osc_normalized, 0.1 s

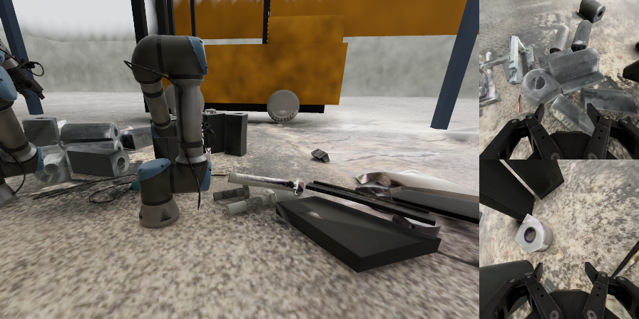R 520 -390 110, 50 4 -87, -63 -67 -39, 87. L 370 449 416, 48 1 -87, 0 -100 -1, 88. Camera -710 -795 509, 94 12 -33, 13 -99 1

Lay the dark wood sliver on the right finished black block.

[-0.075, -0.094, -0.058, -0.048, 0.081, -0.143, -1.00, 0.000, 0.000, 0.000, 0.000, 0.000, 0.000, -1.00]
